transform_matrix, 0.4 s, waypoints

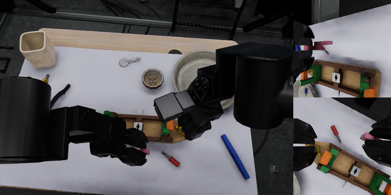R 351 -75 120, -15 13 -98, 89 46 -7, 5. L 279 42 145, 0 -52 -85, 100 0 0, 11. Camera 155 21 759, 41 3 -91, 7 -100 0
right matrix: -0.438 0.887 -0.148 0.351 0.879 0.457 0.134 -0.075 0.186 -0.072 -0.980 0.120; gripper: 0.005
left matrix: -0.002 1.000 0.000 0.279 0.854 0.002 -0.520 0.042 -0.520 -0.001 -0.854 0.145; gripper: 0.011

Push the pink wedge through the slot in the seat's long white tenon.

right matrix: -0.439 0.886 -0.149 0.351 0.879 0.458 0.134 -0.074 0.186 -0.072 -0.980 0.120; gripper: 0.004
left matrix: -0.019 1.000 0.009 0.311 0.843 0.021 -0.538 0.034 -0.538 -0.003 -0.843 0.181; gripper: 0.000
